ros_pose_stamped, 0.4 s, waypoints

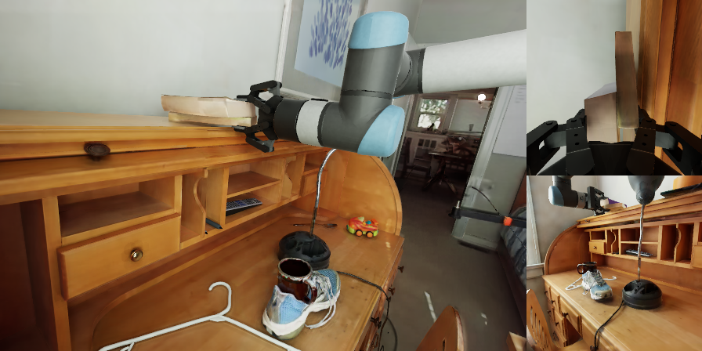R 813 120 451, 100 0 0, 0 0 -100, 45. Camera 446 536 465, 56 -79 -25, -80 -59 11
pose: {position: {x: 0.8126, y: 0.1197, z: 0.4507}, orientation: {x: -0.500, y: 0.500, z: -0.500, w: 0.500}}
gripper: {position: 0.0446}

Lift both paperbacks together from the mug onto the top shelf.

pose: {position: {x: 0.8127, y: 0.1198, z: 0.4507}, orientation: {x: -0.500, y: 0.501, z: -0.499, w: 0.500}}
gripper: {position: 0.0846}
